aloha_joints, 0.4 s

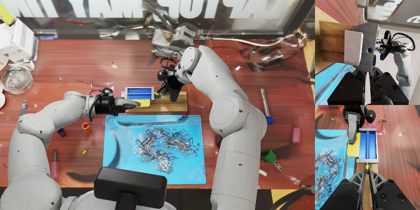R joints 1 -86 -52 -42 75 -6 57, 518 23 92, -10 49 -87, 98 19 0, 8. L joints 37 -58 22 -36 -127 46 -77, 456 97 87, 20 -98 0, 13 3 99, 4. Camera 0 -62 1121, 41 7 -91, 17 -98 0
[0.645, -1.009, 0.386, -0.634, -2.216, 0.805, -1.344, 0.05, 0.010, -1.498, -0.903, -0.729, 1.307, -0.098, 0.986, 0.10]

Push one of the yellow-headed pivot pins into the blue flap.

[0.645, -1.009, 0.386, -0.634, -2.216, 0.805, -1.345, 0.00, 0.010, -1.511, -0.896, -0.734, 1.313, -0.089, 0.977, 0.00]
